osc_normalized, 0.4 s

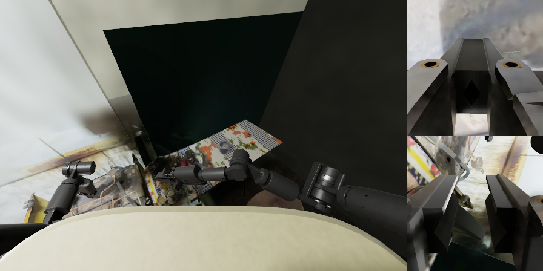R 396 180 151, 19 85 -48, 10 47 87, 20. L 422 685 -149, 0 27 -96, -1 -96 -27, 0. Base. Camera 115 -1 719, 68 0 -73, 0 -100 0

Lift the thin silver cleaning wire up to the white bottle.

[0.000, 0.000, 0.000, 0.000, 0.000, 0.000, 0.49, 0.003, -0.028, -0.001, -0.007, -0.013, -0.001, 1.00, 0.000, 0.000, 0.000]
